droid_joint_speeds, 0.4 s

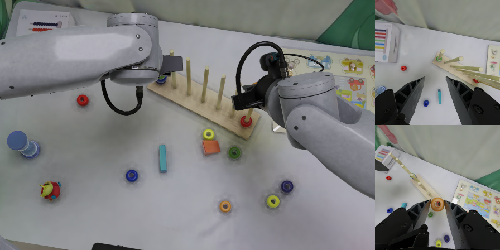R joints -11 -27 6 -124 130 44 -55, 421 -122 251, 45 21 -87, 42 -91 -1, 27. L joints -5 -51 13 -106 -164 9 76, 430 96 211, 25 5 -97, 19 -98 0, 43. Camera 81 -39 1092, 28 4 -96, 16 -99 0

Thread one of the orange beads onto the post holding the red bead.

[0.00, 0.01, 0.00, 0.01, -0.02, 0.01, 0.02, 1.00, -0.05, -0.01, 0.05, 0.00, -0.02, -0.01, -0.04, 0.44]
